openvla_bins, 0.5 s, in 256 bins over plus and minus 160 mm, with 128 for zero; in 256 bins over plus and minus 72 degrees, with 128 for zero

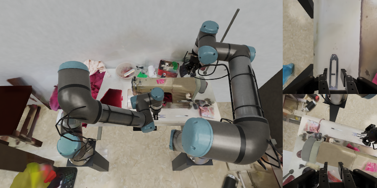R 305 -137 959, 0 52 86, -96 22 -14, 30. L 99 156 1139, 3 52 86, -1 -86 52, 36. Camera 1072, 0 -52 -86

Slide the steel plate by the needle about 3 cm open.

128 128 128 128 128 128 88 105 118 104 128 133 125 72
